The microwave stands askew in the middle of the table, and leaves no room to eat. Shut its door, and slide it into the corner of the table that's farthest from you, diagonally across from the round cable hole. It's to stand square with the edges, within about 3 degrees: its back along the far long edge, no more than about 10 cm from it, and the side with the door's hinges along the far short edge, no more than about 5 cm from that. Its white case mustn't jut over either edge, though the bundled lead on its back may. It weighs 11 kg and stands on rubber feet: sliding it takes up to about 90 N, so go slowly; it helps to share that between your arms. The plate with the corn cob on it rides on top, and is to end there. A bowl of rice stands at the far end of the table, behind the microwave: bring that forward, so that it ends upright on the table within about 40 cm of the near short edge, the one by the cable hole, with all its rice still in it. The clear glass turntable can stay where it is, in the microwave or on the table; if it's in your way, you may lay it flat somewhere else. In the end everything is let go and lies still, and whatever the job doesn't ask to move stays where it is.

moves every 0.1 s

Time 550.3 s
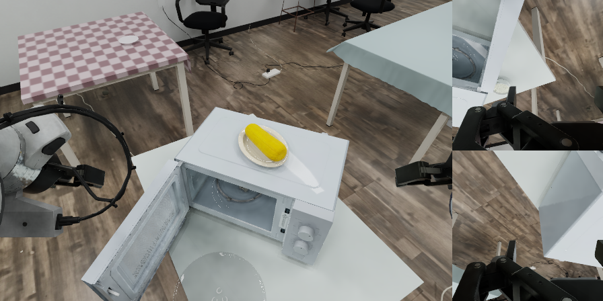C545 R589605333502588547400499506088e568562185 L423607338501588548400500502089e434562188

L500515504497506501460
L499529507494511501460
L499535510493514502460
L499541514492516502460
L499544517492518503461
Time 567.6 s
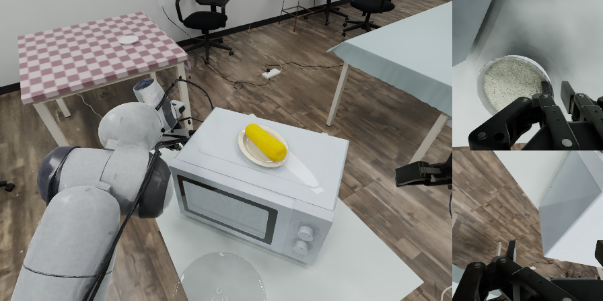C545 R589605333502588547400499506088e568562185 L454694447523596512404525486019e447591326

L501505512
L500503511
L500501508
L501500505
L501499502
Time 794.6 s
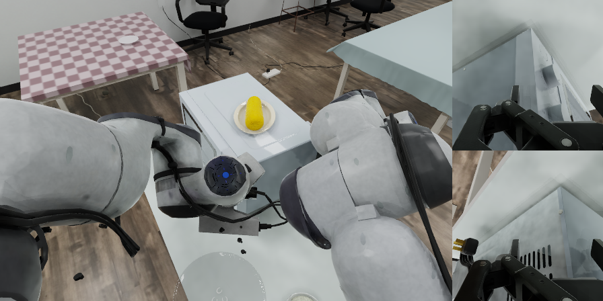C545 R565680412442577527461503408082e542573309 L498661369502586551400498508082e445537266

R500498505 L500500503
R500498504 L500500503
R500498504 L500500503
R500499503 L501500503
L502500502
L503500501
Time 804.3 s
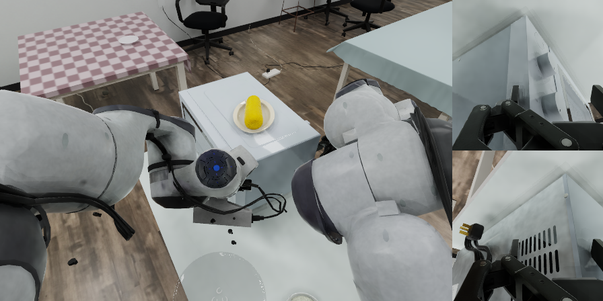C545 R565674414442577526464504407082e546569308 L496659376503584554401497510082e444537268

R502509494 L506505493
R502508496 L506505494
R501506498 L506505494
R500505500 L505505494
R500504500 L505505495
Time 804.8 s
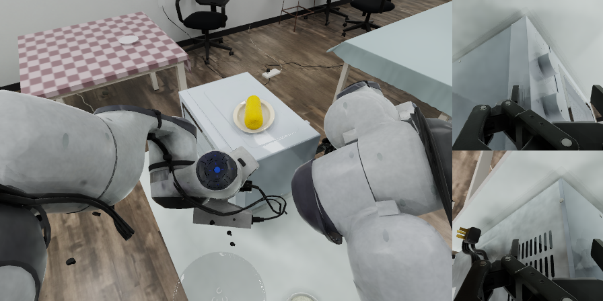C545 R566675413442577525464503407082e546569308 L496660375503584554401497511082e444537268

R500504500 L505505495
R500504500 L504505495
R500504500 L503504496
R500504501 L501502498
R500503501
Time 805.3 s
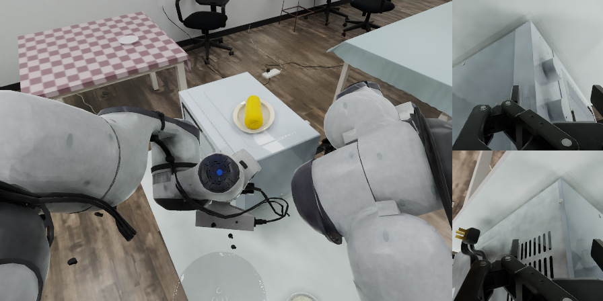C545 R566675413442577525464503407082e546569308 L497661374504585553401498510082e444537269

R501503501
R501503501
R501503502
R502502502
R502501502
R501500502
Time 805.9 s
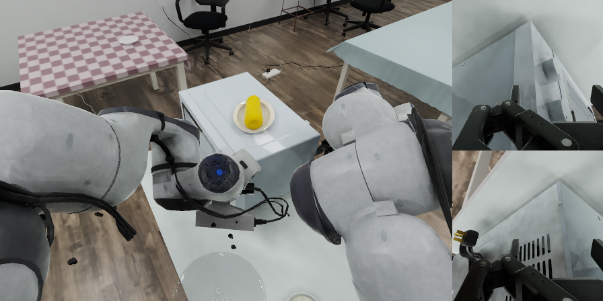C545 R566676413442578525464502407082e546570308 L497661374504585553401498510082e444537269

R501499503
R501499503
R501499502
hold
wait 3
R512498496498500498500 L501492490499500500500
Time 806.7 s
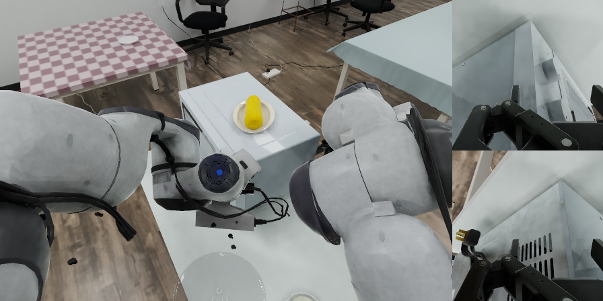C545 R566676413442578525464503407082e546570308 L497661374504585553401498510082e444537268

R525495492497500497500 L503486480498500499500
R534491485496499497500 L505479470
R535489480495498497500 L505475465
R530490478494498498500 L503475466
R524490477495498499500 L501478469
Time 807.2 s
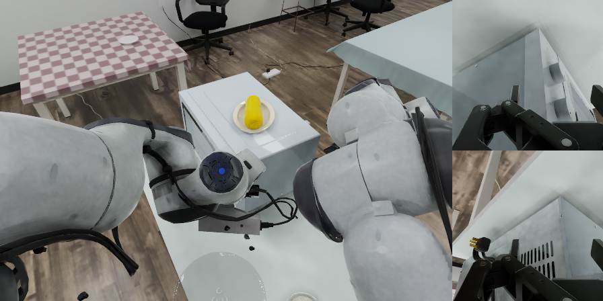C545 R577673411446581525463503407082e547569308 L501656367506586551400501510082e445536259

R518490477496498500500 L498483473
R513490477496498501500 L496487478
R510490478497498502500e515482491 L496490482
R507490478497498502500e516481490 L496491485
R505489479498498503500 L496492487
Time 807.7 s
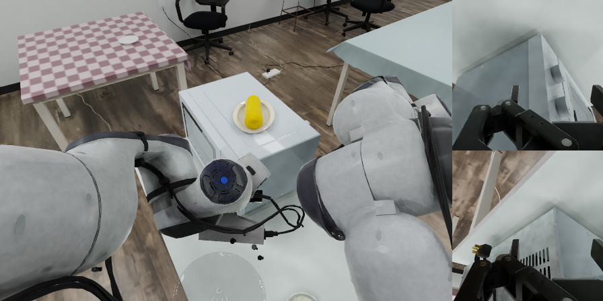C545 R582672408448582523463502407082e548569308 L501652360506585552400501510082e444535250

R504487480498498504500 L496492488
R504486480499498504500 L496492488
R503486480499498504500 L496492488
R501487481498498504500 L496493490
R499489482498498503500 L495495492
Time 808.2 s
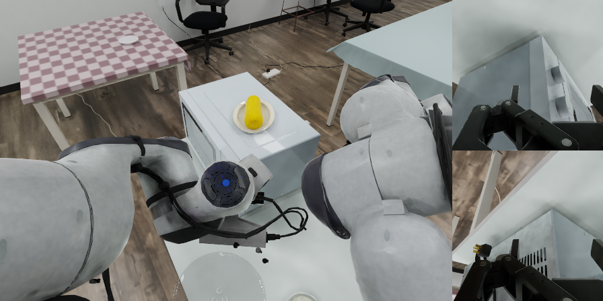C545 R584670406448582523463502407082e549567307 L502650358505585552400500510082e444535247

R498490483498498503500 L495496494
R498491484498498503500 L494497495
R497492484498498503500 L495497495
R497492484498498503500 L495497495
R497491487499499504500 L496497496
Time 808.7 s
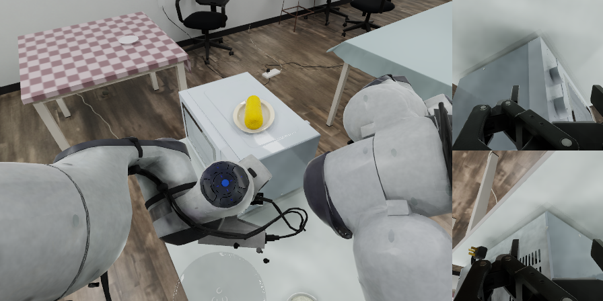C545 R585670403448583521464500407082e550566306 L501650357505586552401500510082e443535246

R496490493500499504500 L497497497
R496491498501500503500 L498498498
R498493501
R499498502
R500502502
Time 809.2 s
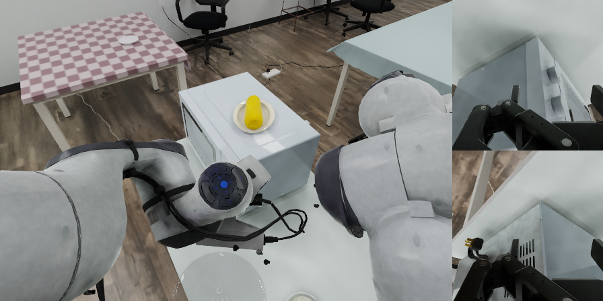C545 R583667402444580521464500407082e553562304 L500649356504585552401499510082e443535244

R501505502
R502505502
R503504502
R504504502
R504504502
R503504502
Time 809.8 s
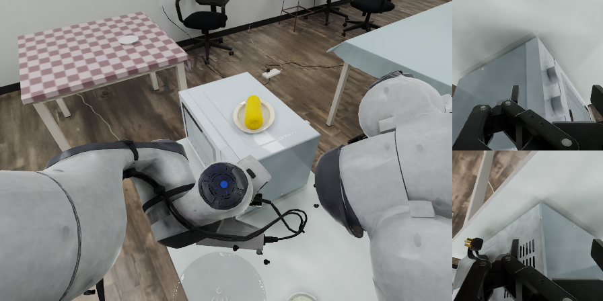C545 R583667402444580521464500407082e553562304 L500649356504585552401499510082e443535244

R503503501
R502503501
R502503501
R501502501
hold
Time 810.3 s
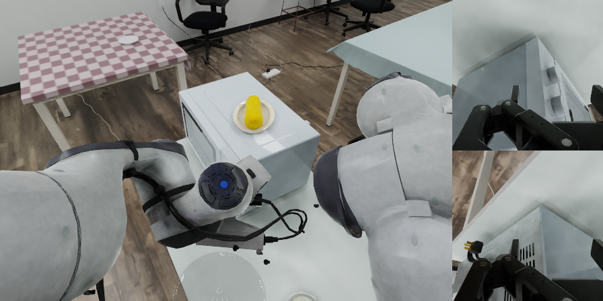C545 R584668402445581521464500407082e552563304 L500649356504585552401499510082e443535244

R500499502
R500498502
R500498503
R500498502
R500499502
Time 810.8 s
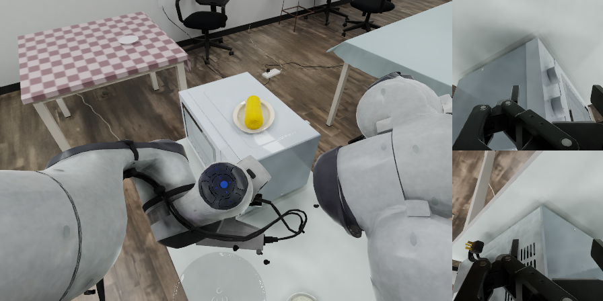C545 R584668402445581521464500407082e552563305 L500650356504585552401499510082e443535244

hold
L501499502
L501499502
L501499502
hold
hold
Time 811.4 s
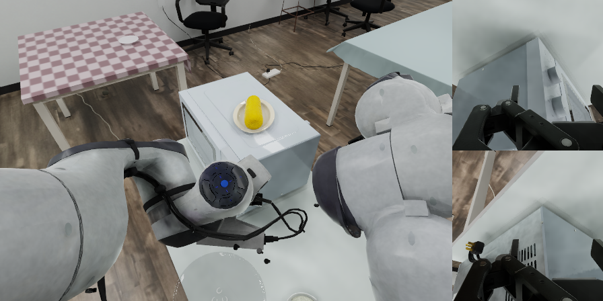C545 R584668402446581521464500407082e552563305 L501650357504586552401499510082e443535244

hold
hold
R498499500
R498499500
hold
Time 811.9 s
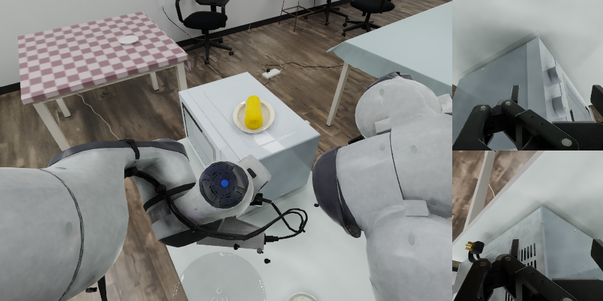C545 R584668402446581521464500407082e552563305 L501650357504586552401499510082e443535244

hold
hold
hold
hold
hold
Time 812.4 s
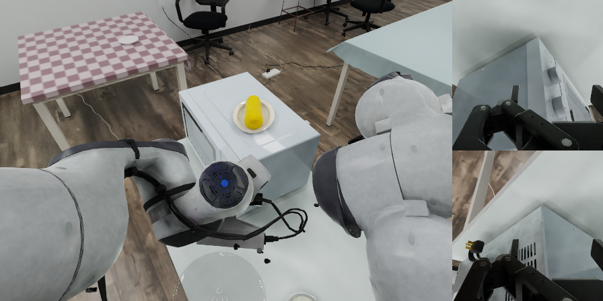C545 R584668402445581521464500407082e552563305 L501650357504586552401499510082e443535244

done
